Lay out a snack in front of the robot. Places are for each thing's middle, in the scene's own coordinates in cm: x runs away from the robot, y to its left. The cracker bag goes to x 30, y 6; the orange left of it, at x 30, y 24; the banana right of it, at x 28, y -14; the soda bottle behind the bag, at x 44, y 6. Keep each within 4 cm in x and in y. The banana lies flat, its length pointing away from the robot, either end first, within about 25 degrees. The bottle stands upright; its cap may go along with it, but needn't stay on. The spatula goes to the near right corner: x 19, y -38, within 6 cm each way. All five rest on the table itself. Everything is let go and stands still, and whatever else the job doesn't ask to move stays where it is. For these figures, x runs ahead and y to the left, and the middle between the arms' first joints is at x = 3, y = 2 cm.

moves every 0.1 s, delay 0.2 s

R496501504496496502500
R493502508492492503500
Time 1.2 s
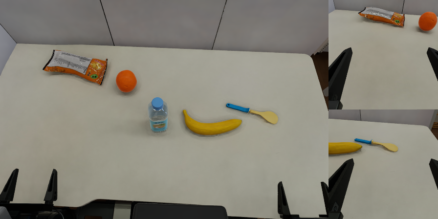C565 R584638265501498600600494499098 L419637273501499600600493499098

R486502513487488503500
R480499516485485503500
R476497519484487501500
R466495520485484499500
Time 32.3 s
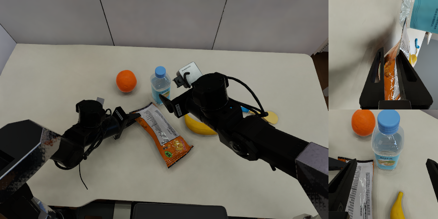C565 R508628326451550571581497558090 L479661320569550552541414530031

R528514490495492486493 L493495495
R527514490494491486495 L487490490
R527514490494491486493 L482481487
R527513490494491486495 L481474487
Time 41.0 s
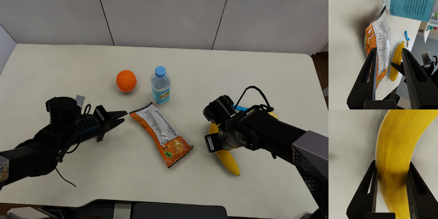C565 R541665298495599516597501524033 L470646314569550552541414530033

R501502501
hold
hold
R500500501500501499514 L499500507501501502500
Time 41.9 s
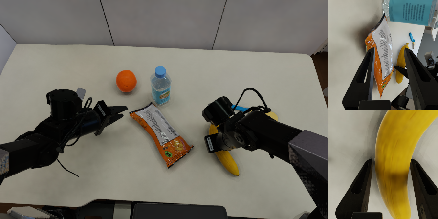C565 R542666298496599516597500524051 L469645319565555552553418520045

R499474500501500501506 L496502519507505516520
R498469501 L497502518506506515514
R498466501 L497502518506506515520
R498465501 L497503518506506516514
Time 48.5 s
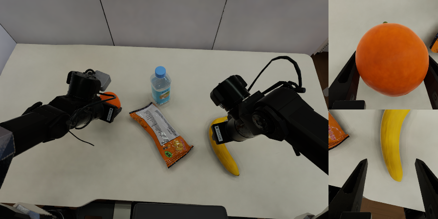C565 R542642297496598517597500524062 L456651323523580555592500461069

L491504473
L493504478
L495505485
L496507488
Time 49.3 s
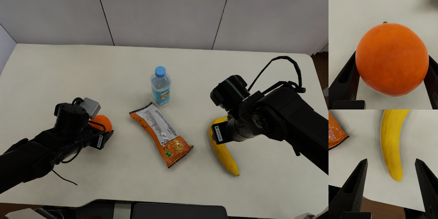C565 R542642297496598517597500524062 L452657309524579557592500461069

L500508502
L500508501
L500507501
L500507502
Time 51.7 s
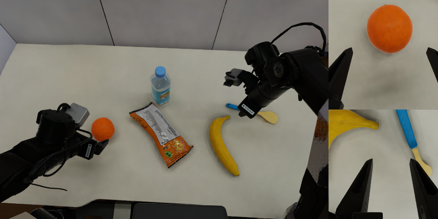C565 R563649321498600510566494575047 L448644300523580556592501460096

R508502509499488499500 L500485499
R506503508499492499500 L500488500
R506503506499492499500 L500494499
R505502506499489499500
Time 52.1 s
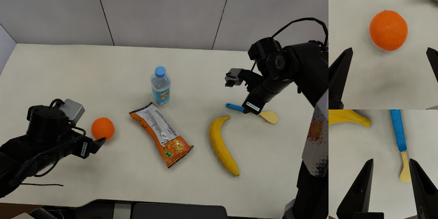C565 R565649324498600508555494583047 L448639299523579556592501460096

R506502506499492499500
R505502506498490499500
R505502506498486499500
R505502507499490499500
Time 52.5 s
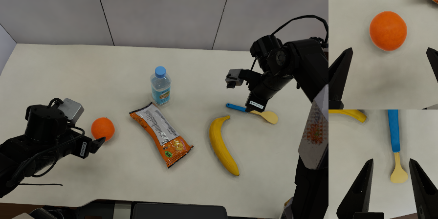C565 R567650326499600506538495592047 L448639299523579556592501460096

R505502506499494499500
R503501503
R502501502
hold
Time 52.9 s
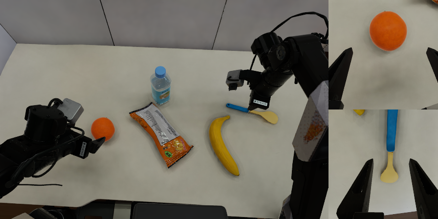C565 R568650327499600504531496595047 L448639299524579557592501460096

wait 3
R501509501
R501518501499501500500
R501521499498502500500
R501518499497502500500
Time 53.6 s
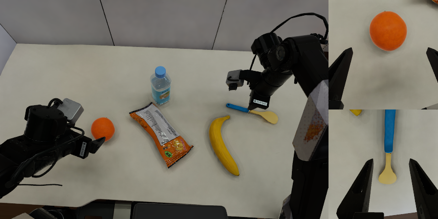C565 R569655328499600504531497595047 L448639299523579557592501460096

R501515499497502500500
R501514500498503500500
R500515500
R500514499
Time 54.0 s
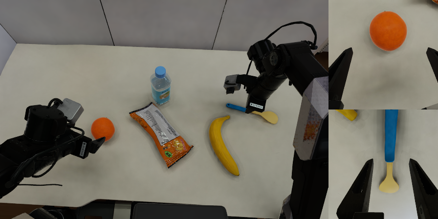C565 R569660328500600501534499594047 L448638299523579557592501460096

R500509499
R500507499
R500507500
R500506499
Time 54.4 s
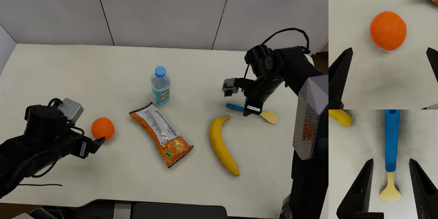C565 R569664328500600500534500594047 L448638299523579557592501460097

R500505499
R500505500
R500505500500500500482
R500505500500500500482
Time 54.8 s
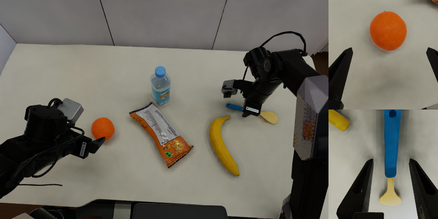C565 R569666328500600500534500594043 L448638299523579557592501460097

R499504500500500500483
R499502500500500500491
R499502501500500500495
R500502501
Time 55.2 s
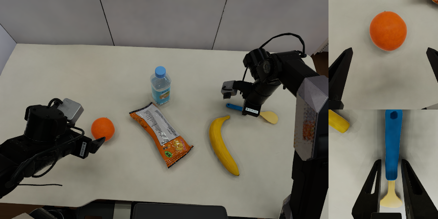C565 R569667328499600500534500594022 L448638299523579557592501460097

R500502501
R499503501
R500502501500500500478
R500502501500500500478
R500502501500500500487
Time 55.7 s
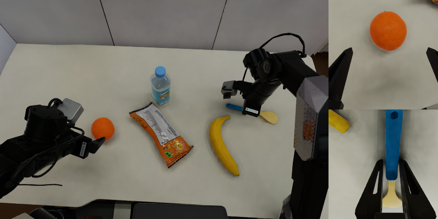C565 R569667328499600500534500594014 L448638299523579557592501460097

R500502500500500500487
R500502500500500500487
R500502500
R500502500
R500502500
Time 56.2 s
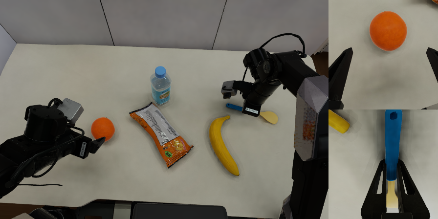C565 R569667328499600501534500594014 L448638299523579557592501460097

R500502501
R500502501
R500491500
R501480499
R505472490
R510469483
R515475474
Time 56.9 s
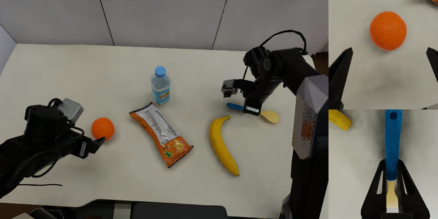C565 R569663327499600500534501594014 L448638299523579557592501461097

R518482469
R519489466
R519491466
R518493466
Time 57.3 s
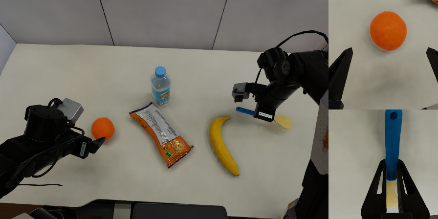C565 R575656317499600500534500594014 L448638299523579557592501461097

R518494466
R519496465
R519497465
R519498465
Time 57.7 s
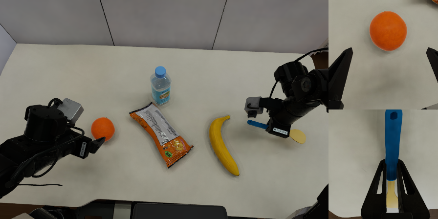C565 R582656304499600500533500594014 L448638299523579557592501461097

R518499466
R518500466
R518501466
R517503468
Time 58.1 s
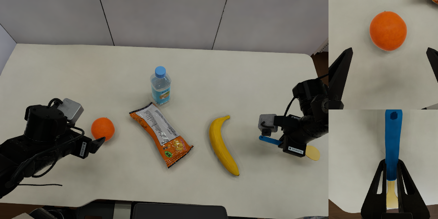C565 R589657290499600500533500594014 L448638299523579557592501461097

R516504469
R512505475
R510505479
R507505484
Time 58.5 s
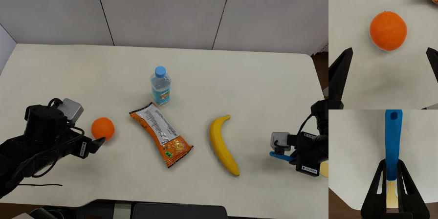C565 R595659280499600500533500594014 L448638299523579557592501461097

R506506486
R504508489
R503509491
R502505494
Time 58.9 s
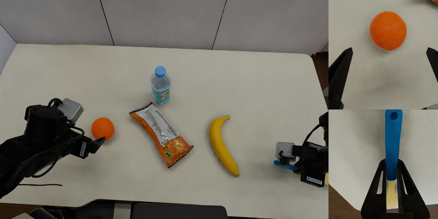C565 R597663276499600500534500594014 L448638299523579557592501461097

R501504496
R500505498
R500504497
R500504498
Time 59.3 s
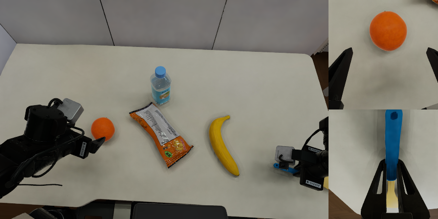C565 R597665275499600501534500594014 L448638299523579557592501461097

R500504498
R499505498
R499505498
R500503498
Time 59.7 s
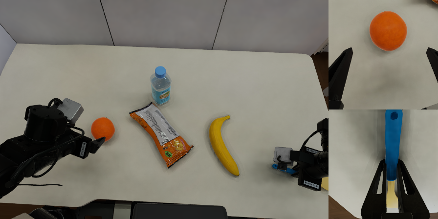C565 R597667275499600501534500594014 L448638299523579557592501461097

R500503498
R499503498
R499503498
R499503498
R500503498
R500503498
R499503498
R500499498499500500514
R500496499
R499496499499500500517
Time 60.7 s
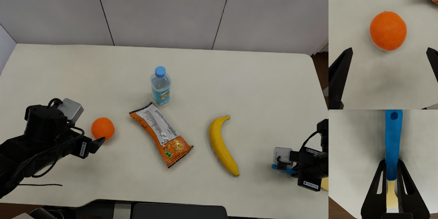C565 R598667275500600501534499594020 L448638299523579557592501461097

R499496498500500500508
R500489499500500500510
R500482499500500500508
R500471501
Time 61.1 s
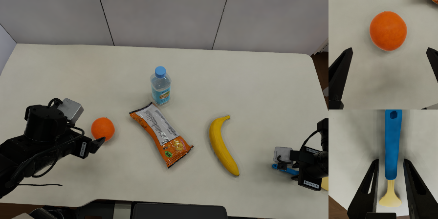C565 R597666275499600499534501594036 L448638299523579557592501461097

R500463500
R500460501
R500462501
R500469501
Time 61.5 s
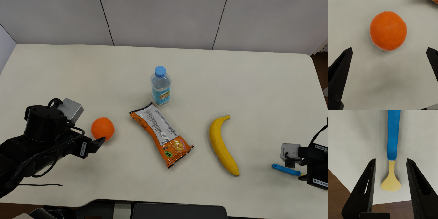C565 R598654275499600499534501594040 L448638299523579557592501461097

R500475500
R500485499
R500493499
R499497498
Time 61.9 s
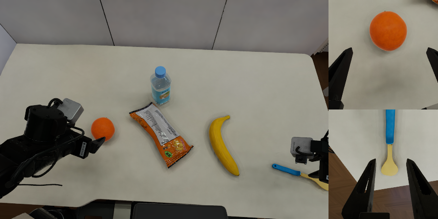C565 R598645276500600500534500594040 L448638299523579557592501461097

R499497497
R499497497
R499498499
hold
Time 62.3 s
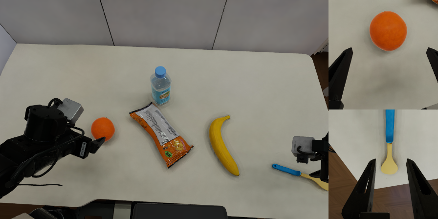C565 R598644275499600500534500594040 L448638299523579557592501461097

hold
hold
hold
hold
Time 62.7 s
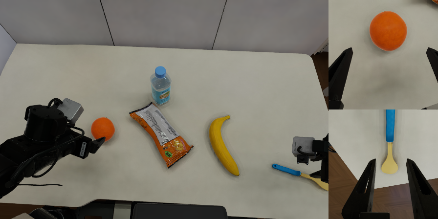C565 R598644275500600500534500594040 L448638299523579557592501461097

hold
hold
hold
hold
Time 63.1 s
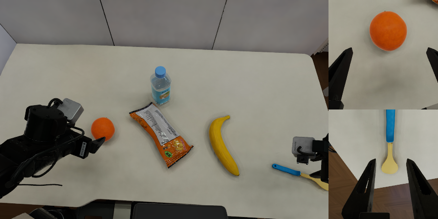C565 R598644275500600500534500594040 L448638299523579557592501461097

hold
hold
hold
hold
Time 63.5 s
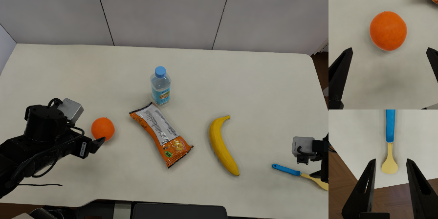C565 R598644275500600500534500594040 L448638299523579557592501461097

done
